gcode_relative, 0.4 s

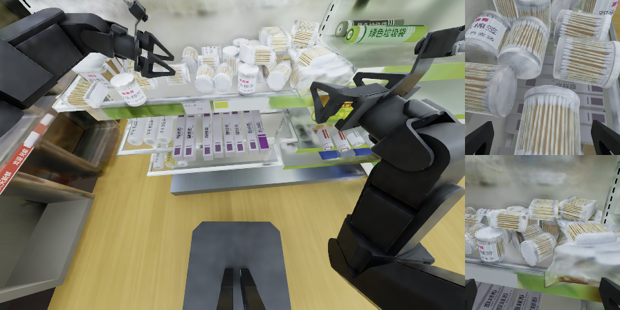R 479 -184 129, 95 29 -7, 29 -96 1, 99. L 682 220 60, 23 -82 -53, -97 -25 -4, 79. Base. Camera 218 24 295, 50 0 -87, 0 -100 0

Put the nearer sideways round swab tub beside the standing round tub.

T2 G91 G1 X0.6 Y1.3 Z-0.9 A0.4 B-0.3 C0.1 S80.1
